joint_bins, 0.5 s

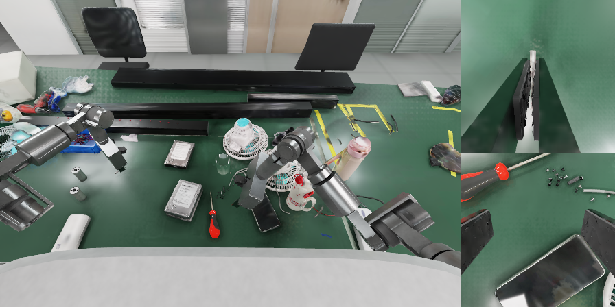R joints 141 -89 -130 -77 45 97 -28, 448 -34 111, 11 35 -93, 96 -27 1, 74. L joints -130 -72 133 -60 -38 84 21, 607 471 41, 0 1 -100, -71 -70 0, 3. Torso joints 303. Base. Head 0 52. Camera 59 2 821, 63 0 -77, 1 -100 1

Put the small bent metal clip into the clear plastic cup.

128 128 128 128 128 128 128 196 120 123 130 97 126 155 101 0 128 128 128 128 128 128
